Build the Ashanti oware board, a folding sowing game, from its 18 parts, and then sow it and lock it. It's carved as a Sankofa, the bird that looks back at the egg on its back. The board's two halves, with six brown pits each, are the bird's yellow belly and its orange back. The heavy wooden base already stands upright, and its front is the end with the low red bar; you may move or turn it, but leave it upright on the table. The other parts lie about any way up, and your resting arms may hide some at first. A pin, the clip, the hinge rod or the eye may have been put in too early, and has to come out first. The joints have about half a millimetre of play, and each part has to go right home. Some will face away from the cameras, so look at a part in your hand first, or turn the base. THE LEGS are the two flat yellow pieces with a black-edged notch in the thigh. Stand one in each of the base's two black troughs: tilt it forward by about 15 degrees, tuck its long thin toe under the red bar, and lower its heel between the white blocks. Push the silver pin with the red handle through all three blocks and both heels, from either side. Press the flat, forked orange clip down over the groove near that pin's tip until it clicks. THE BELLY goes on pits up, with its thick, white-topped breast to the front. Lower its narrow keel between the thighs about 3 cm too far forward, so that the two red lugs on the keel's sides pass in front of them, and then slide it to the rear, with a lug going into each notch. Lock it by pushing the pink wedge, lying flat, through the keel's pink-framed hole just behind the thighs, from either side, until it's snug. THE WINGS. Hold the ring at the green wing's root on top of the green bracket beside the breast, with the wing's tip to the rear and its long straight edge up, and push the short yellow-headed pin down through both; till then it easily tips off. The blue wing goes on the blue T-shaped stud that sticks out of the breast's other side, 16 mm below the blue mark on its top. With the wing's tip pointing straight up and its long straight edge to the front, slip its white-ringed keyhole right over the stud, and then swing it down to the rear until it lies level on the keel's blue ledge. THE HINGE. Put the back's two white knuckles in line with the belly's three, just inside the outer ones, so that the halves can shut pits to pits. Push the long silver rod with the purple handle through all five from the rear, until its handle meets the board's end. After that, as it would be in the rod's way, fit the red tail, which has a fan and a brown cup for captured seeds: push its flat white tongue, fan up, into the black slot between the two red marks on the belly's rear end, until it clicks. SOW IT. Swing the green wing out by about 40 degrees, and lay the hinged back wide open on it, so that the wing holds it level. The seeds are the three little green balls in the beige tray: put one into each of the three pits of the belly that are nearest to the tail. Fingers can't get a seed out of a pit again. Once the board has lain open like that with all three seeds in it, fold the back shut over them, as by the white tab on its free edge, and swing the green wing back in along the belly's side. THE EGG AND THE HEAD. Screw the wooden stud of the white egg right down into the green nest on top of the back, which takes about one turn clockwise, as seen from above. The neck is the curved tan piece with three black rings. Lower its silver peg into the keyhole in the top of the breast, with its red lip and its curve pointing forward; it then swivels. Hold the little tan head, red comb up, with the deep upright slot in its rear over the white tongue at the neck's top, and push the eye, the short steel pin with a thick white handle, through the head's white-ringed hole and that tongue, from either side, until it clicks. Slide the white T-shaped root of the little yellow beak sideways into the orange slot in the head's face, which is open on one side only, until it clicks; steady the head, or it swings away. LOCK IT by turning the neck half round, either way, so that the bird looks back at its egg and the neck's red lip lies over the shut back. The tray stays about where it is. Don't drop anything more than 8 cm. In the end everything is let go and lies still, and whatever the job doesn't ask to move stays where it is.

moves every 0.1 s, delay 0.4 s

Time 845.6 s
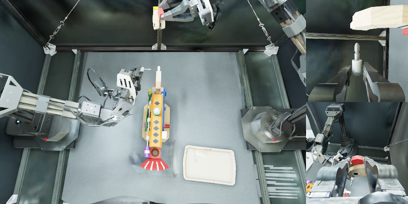C571 R505599346411540479483512598024 L489650335529526592501596472015

R499539506479505496490
R500531504483504497490
R500531503484503497490
R501533502485504497490
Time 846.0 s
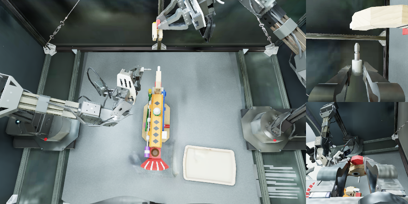C571 R504612348412539474490537592024 L489650335529526592500596472015

R501531502487504497490
R502532501489503497490
R503530500491502498490
R503524500493502499490
